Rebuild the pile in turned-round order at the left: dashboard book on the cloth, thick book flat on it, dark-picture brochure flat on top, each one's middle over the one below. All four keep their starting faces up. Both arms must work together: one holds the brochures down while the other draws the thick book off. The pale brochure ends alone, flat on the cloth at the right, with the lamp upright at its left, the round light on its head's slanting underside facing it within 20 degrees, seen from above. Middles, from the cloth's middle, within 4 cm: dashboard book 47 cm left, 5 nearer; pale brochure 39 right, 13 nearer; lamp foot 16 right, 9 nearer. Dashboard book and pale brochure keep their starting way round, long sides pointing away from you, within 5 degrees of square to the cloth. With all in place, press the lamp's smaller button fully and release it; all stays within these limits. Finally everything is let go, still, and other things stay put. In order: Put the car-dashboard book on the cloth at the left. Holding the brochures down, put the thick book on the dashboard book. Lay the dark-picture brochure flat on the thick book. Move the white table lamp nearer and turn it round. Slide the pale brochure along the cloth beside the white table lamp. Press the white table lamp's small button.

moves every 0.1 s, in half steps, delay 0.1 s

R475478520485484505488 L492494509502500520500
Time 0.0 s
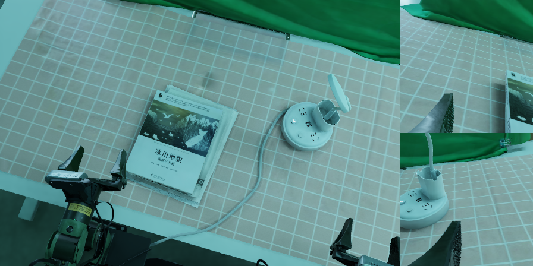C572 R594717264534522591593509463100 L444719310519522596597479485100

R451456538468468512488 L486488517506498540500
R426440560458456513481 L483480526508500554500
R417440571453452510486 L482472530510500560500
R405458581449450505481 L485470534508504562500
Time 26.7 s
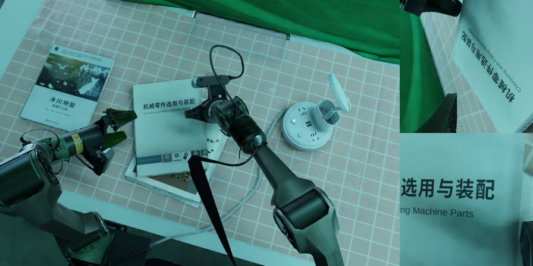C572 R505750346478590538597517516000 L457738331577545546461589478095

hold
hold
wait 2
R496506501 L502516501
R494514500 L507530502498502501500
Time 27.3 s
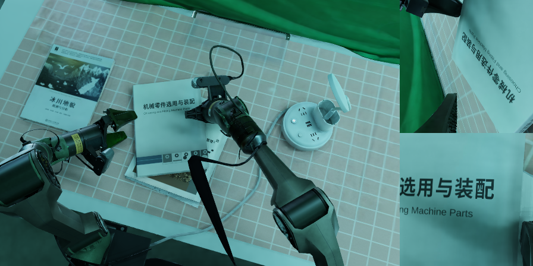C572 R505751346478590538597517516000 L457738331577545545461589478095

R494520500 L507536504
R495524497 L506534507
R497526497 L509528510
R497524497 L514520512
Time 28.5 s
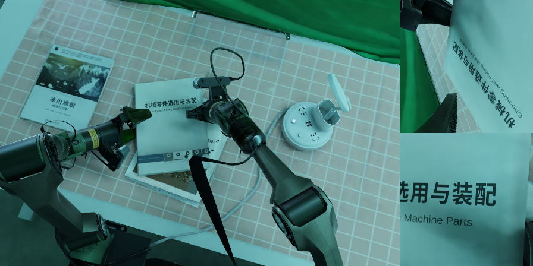C572 R506754348478589540597517516000 L465745335577546544458589481093

R495510491 L504450493527502492485
R495508491 L506444492529504491491
R495508491 L509440495521502487482
R495508491 L514438498516502483486
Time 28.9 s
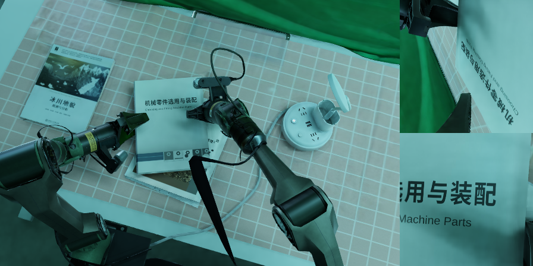C572 R506754348478589540597517516000 L464741334577542547456589492073

R493508492 L518436497509502483480
R493508492 L522436496505502482486
R493508492 L527456498503502482487
R493506492 L532480501504504486493
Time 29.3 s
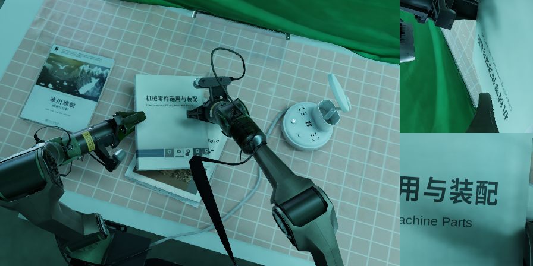C572 R506754348478589540597517516000 L464735334578537550460591495050

R494506493 L535498506505504490491
R494506493 L536506508505502490494
R494506493 L523512506503500495474
R494506493 L509514502502500501477
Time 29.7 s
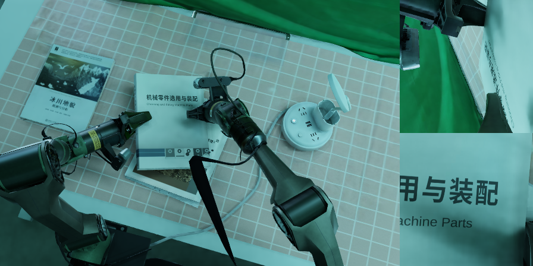C572 R506754348478589541597517516000 L468737335580535549462592496036

R494506493 L504506499502500501470
R496506493 L505500496502500499480
R496506493 L505500496502500499480
R496506493 L505500496502500499480
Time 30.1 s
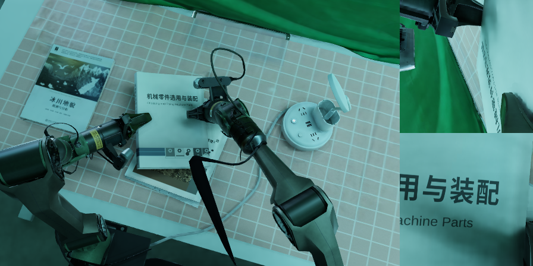C572 R506754348478589541597517516000 L469738336580535549462592497020

R496504495 L505500496
R496504495 L505500496
R496504495 L505500496
R496504495 L505500496
R496506495 L505500496
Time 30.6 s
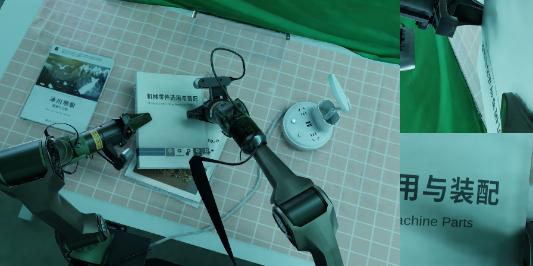C572 R506754348478589541597517516000 L469738336580535549462592497020

R496504495 L505500496
R496504495 L505502496
R496504495 L505502496
R496504495 L505502496
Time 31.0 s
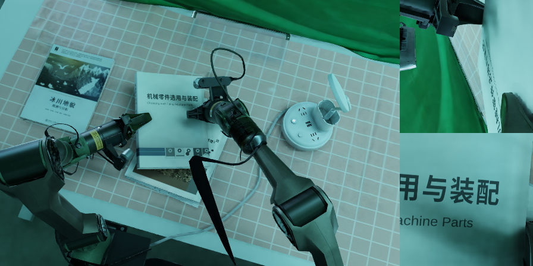C572 R506754348478589540597517516000 L469738336580534550462592498020

R496504495 L505502496
R496504495 L505502496
R496504495 L505502496
R496504495 L505502496
R496504495 L505502496
R495510497 L480500508
R493514498 L456500520
R493512498 L435498532
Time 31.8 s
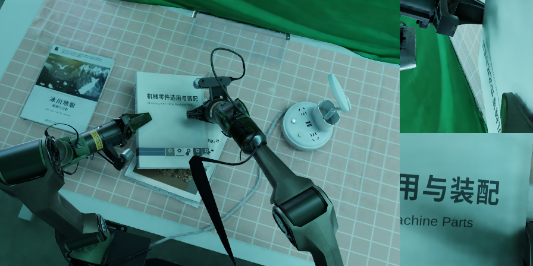C572 R506754348478589540597517516000 L468738336580534549463593498020

R498512501 L420498541499498504490
R510514505 L413500545498494509490
R517512507 L409498546497490509490
R517512507 L398470550497482511490
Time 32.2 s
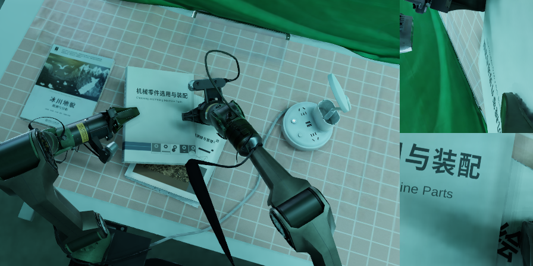C572 R503754347477589540597517518000 L460737340582534546462593499020

R517512507 L391442554498472513490
R517512507 L390430550498462507490
R517512507 L397424546497454497490
R517512507 L411418537501450489490
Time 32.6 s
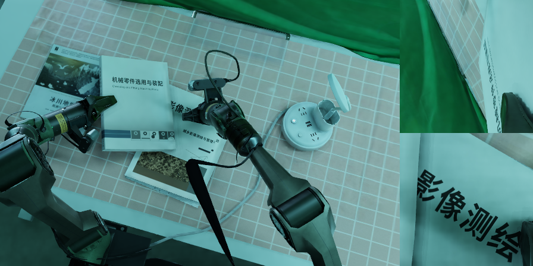C572 R503754347477589540597517518000 L444733347572542555455589491020

R517512507 L422410534506448486490
R519484507 L422414534509442489490
R518456505 L422420532507436489490
R516444489494508500500 L420436526506434492490
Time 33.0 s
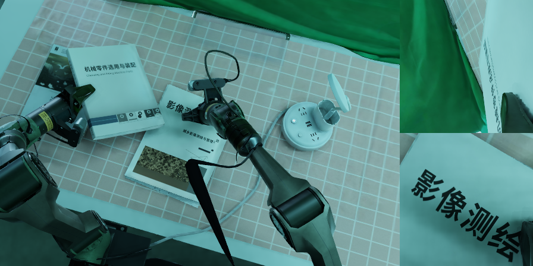C572 R503754346477589539597517518000 L432726351556542571459589479020

R515434481494512500500 L418446520507432494490
R511438461492520500500 L415460515508432493490
R509442447492526500500 L414468511511432495490
R507446439492530500500 L412478508511432497490
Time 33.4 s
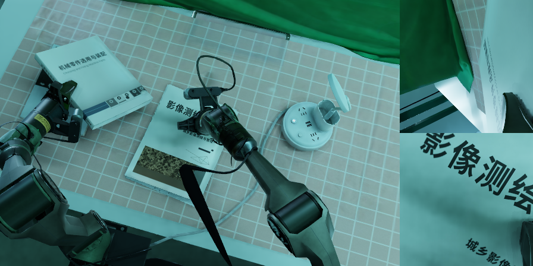C572 R501754335481594528598516512000 L421725353528545585468588464020

R508450437493530498500 L414482505512434498490
R509452439493530498500 L414484505515434500490
R507454439493530498500 L414482507515434502490
R505456440494530500500 L436480511517454501490
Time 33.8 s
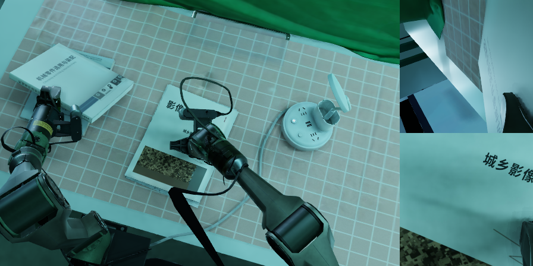C572 R498754318488598518599512497000 L410730352497547588480586453020

R502458439492532500500 L455488511516472499490
R500458437492532500500 L476494511516486497490
R500460437491532498500 L484500509514492498490
R497462434490530501500 L486506508511492497490
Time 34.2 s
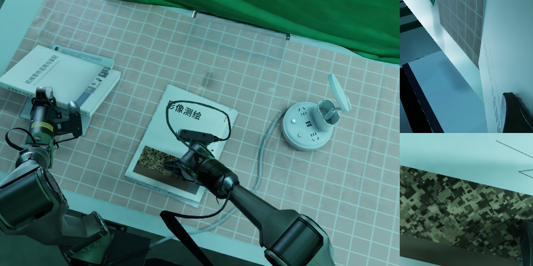C572 R496754301495599509598507483000 L405732353484544589484587454020

R494464433488532502500 L487512506508494498490
R490464432489532503500 L490514507502494499519
R490464432488532502500 L492518509496496499519
R494464466495524504500 L495522510490496501535
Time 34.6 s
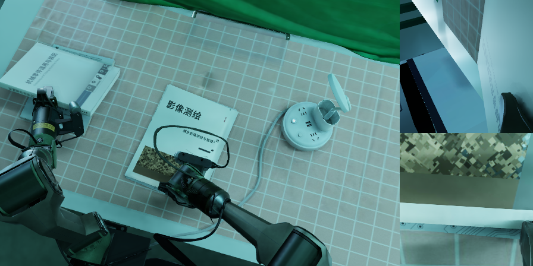C572 R494754284500600498595499470000 L404735354483542589486589456029

R499464502502516506500 L494512516492498502521
R502462529507512508500 L492502523495498506529
R505462538509510510500 L492498528495498506520
R506462540509508510500 L492498530497498505530
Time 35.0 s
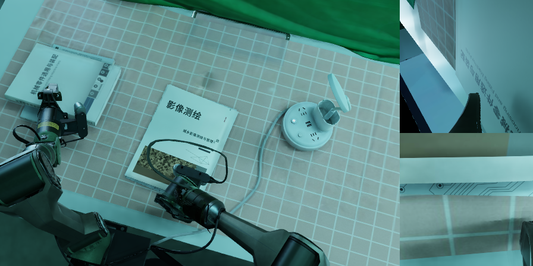C572 R492754276502600493594496465000 L405741354483550585485584448070

R506462540511508509500 L492500530497498505520
R504470534509506508500 L486494517493496506510
R501480525506504507500 L484498496485496507500
R499490517505502503500 L482502482480496508500
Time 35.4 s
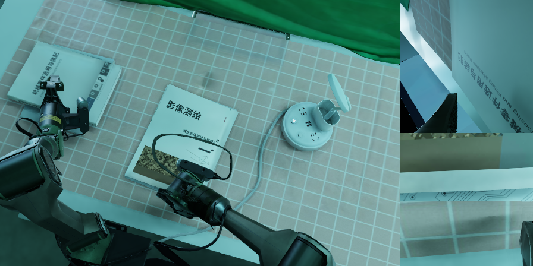C572 R493750279499600495592499462000 L406742357482552583483582445095

R497494511 L479502471475496507500
R497498505 L474502456481496506500
L473500445489496503500
L471498438494496502500
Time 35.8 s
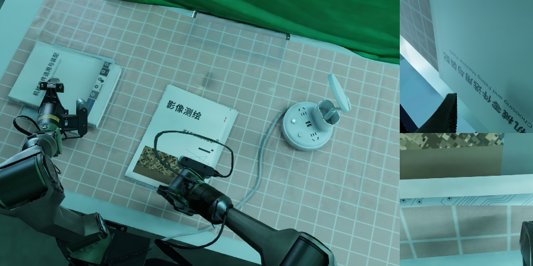C572 R493749281498600496592500461000 L404743354480560578480575437095

L472498433
L477498453
L486496473
L488496487
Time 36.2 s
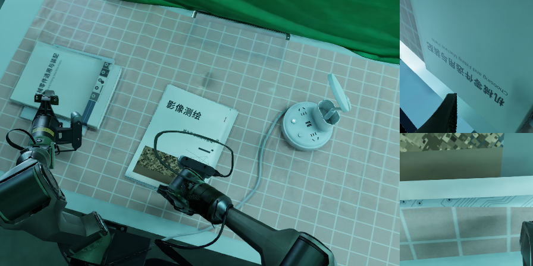C572 R493749281498600497592500461000 L402743346480561577478574436095

L489496491
L489496491
L489496491
L492496494
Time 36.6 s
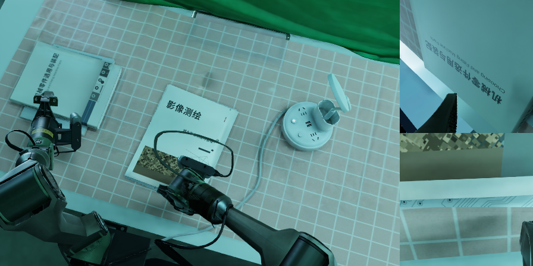C572 R493749281498600497592500461000 L401743345480561577479574436095

L495496497
L497500497
hold
hold
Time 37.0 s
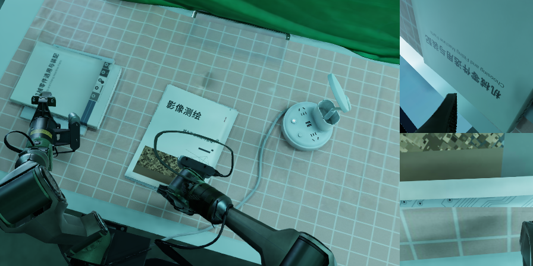C572 R493749281498600497592501461000 L400742345479561577480574436095

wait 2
R504510501
R508520500
R512528498
R516532497
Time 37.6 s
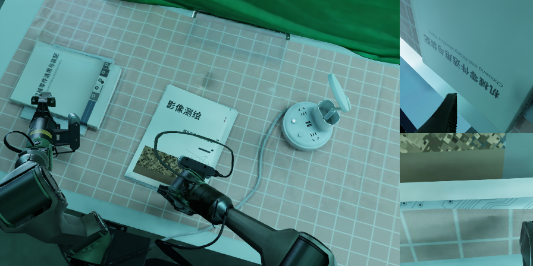C572 R493751281498600497592501461000 L400743344479561576480574436095

R512528498
R508524500
R506522500
R506524500
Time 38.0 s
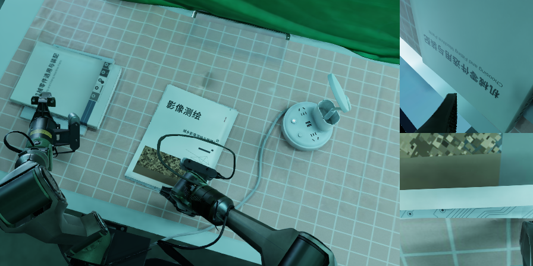C572 R494753281497600498592502461000 L400743344479561576480574436095

R511520507
R515518514
R530514524
R541512532
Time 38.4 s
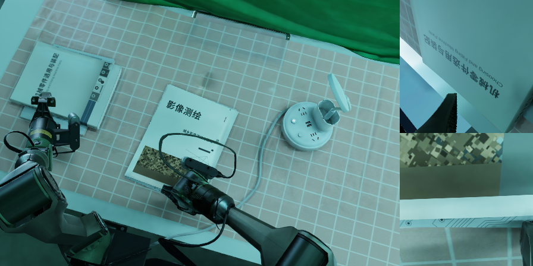C572 R495755282497600498592502460000 L400743344479561576480574436095

R549510538
R551512539
R549508539 L497474490
R548508540 L494450481
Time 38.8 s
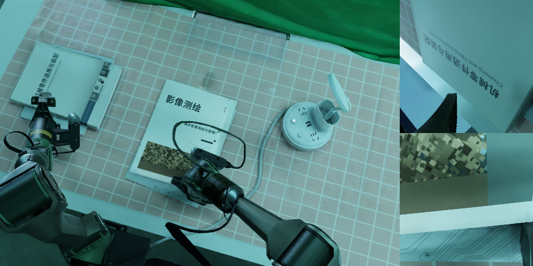C572 R502756289498600498592501461000 L400742344478561576480574436095

R548508542 L545442482509522502500
R546508542 L593444491518544503500
R544508543 L635456497521562502500
R541508546 L654466498522572497500
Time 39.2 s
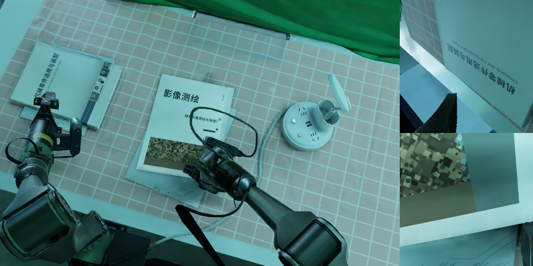C572 R509756296498600498592502460000 L408734341488557581470576443095

R537508547 L660478498516576489495
R535508548 L664488497510580484495
R528494525499498504500 L657502495501580477495
R520480504501498510500 L648514491494580473500
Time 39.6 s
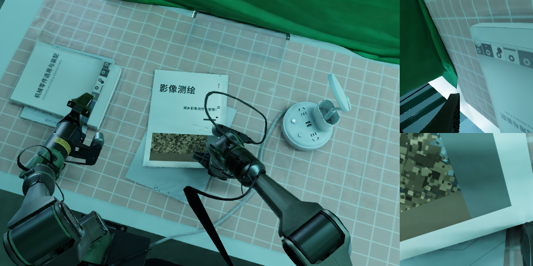C572 R514756304497600499592502461000 L432731340525550583454582465091

R513478502505498515500 L634522493487578471500
R506476513506498521500 L625526494484576469500
R503486522506500521500 L617532494480576468500
R501492523505500517500 L612536491480576468500
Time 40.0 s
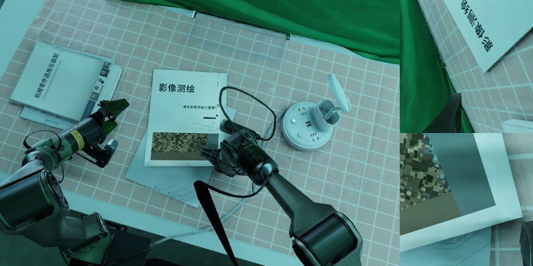C572 R517753306490600502592509462000 L453736339564549560455586478089

R500496513503500511500 L575522492485552477500
R499498502500498508500 L540510494492526486500
L516500497496510493500
R497500497 L511498501499504496500
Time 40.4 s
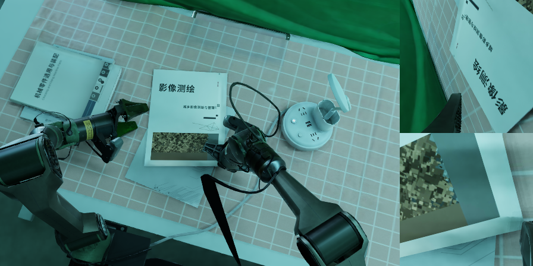C572 R517752308485599504591515462000 L464740338581545538458589483089

L509496502
L507498502
L505498503
L504498501
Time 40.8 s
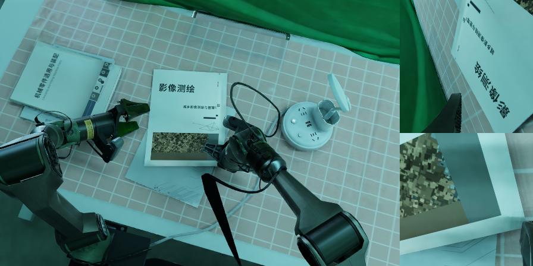C572 R517752308484599503591516462000 L465739338582544536459590483089

hold
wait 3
R495504506 L501502502
R489508514 L501506502499502498500
R489512514 L501508504
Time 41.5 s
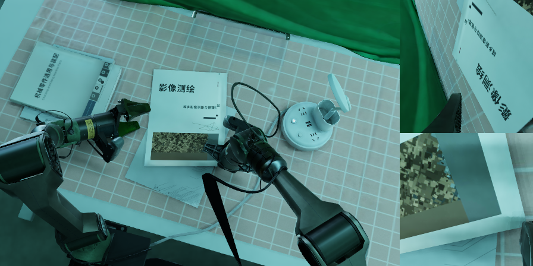C572 R517752308483599503591517462000 L465739338583544536460590483089

R490520509 L500510506
R494526502 L500510506502504501500
R496528501 L500510508
R496530501 L500508508
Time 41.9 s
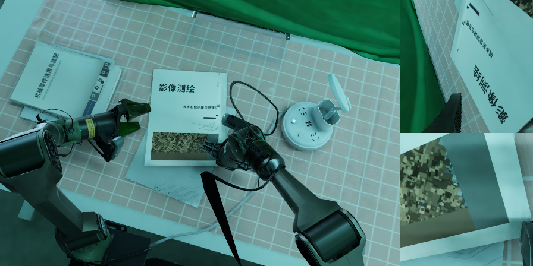C572 R516753310483598504591517462000 L465741338583544534460590482089

R498530499 L502510506502504501500
R499534496 L502510506
R499538496 L500510508
R499536496 L500506506
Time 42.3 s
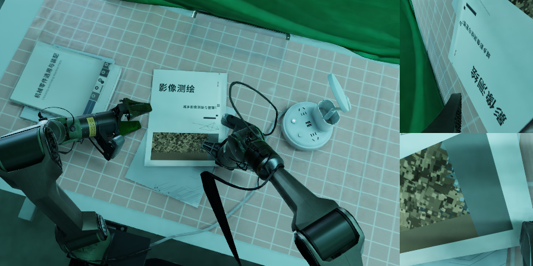C572 R516754310482598505591518462000 L466743339584544533460590483089

R499534496 L499504504
R500536494
R500536494
R500534494
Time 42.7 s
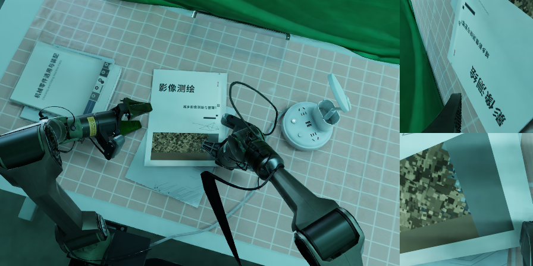C572 R516755311482598505591518462000 L466743340584543533460590484089

R500536494
R500536494
R500536494
R500534494
R500534494
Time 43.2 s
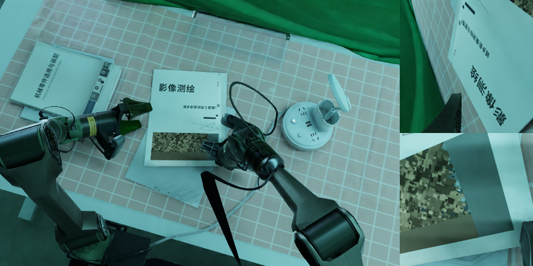C572 R516755311482598505591519462000 L466743340584543533460590484089

R500536494
R500534494
R500534494
R500514494
R500492494
R505490488
R507488483
R506492486
R506500486
R505510488
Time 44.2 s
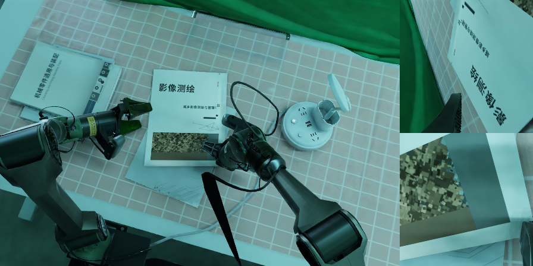C572 R516753309482598505591518463000 L466743340584543533459590484089

R503514491
R501516496
R499520498
R499524498
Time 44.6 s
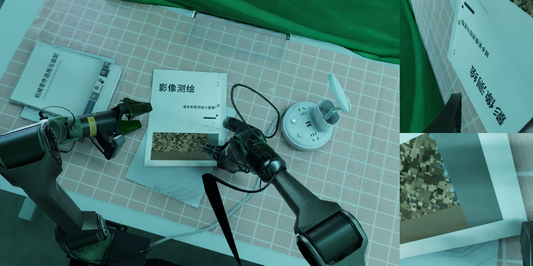C572 R517754308483598504591517462000 L466743340584544533459590484089

R499530498
R499534498
R499538496
R499536496
